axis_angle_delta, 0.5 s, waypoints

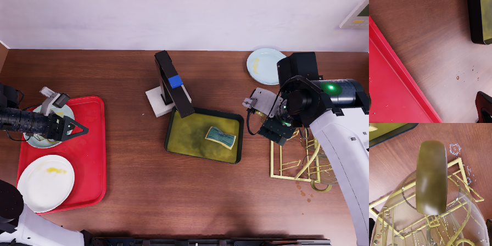R 361 -258 200, 25 -22 -94, 81 -48 33, 91. L 344 333 142, 13 -61 -78, -33 -77 55, 95. Camera 149 -1 707, 36 1 -93, 2 -100 0

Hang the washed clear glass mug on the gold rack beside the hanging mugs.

right position: 0.0 -2.0 0.1; rotation: -0.22 0.96 -0.16 5.6; gripper: 5.0
left position: 0.1 9.2 1.4; rotation: 0.67 -0.63 -0.39 19.7; gripper: 9.6
